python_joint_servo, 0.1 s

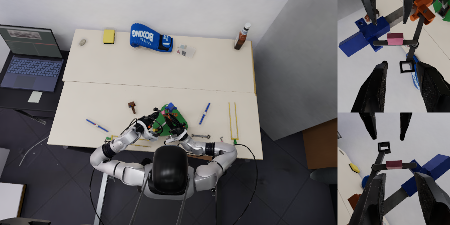R joints -56 -51 85 -31 -6 18 -54, 275 21 197, 65 65 39, 9 -58 81, 32. L joints -27 66 -2 -51 29 2 -58, 275 83 224, 74 -52 -43, -7 57 -82, 32. Camera -13 14 1079, 33 1 -94, 6 -100 1
right.servo_j([-0.971, -0.893, 1.492, -0.545, -0.098, 0.321, -0.948])
right.gripper.move(0.032)
left.servo_j([-0.465, 1.146, -0.036, -0.895, 0.511, 0.031, -1.014])
left.gripper.move(0.032)

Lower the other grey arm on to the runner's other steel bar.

right.servo_j([-0.964, -0.895, 1.501, -0.548, -0.109, 0.318, -0.953])
right.gripper.move(0.033)
left.servo_j([-0.474, 1.151, -0.024, -0.883, 0.519, 0.058, -1.024])
